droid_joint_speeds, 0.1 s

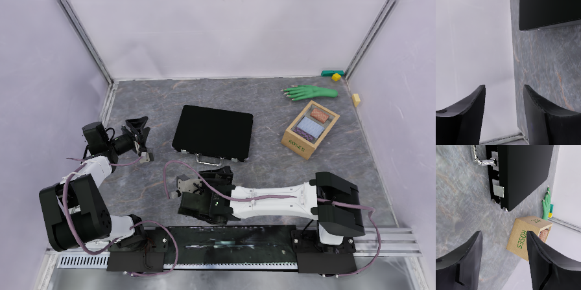R joints 82 104 74 -43 53 -11, 184 19 136, 82 7 -57, 57 -13 81, 49. L joints 20 80 35 11 64 111, 371 295 159, 65 -71 -25, -31 5 -95, 42. Camera -112 15 859, 49 3 -87, 1 -100 -3

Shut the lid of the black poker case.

[0.00, 0.00, 0.00, 0.00, 0.00, 0.00, 0.46, 0.01, 0.01, 0.00, 0.05, 0.02, -0.04, 0.56]
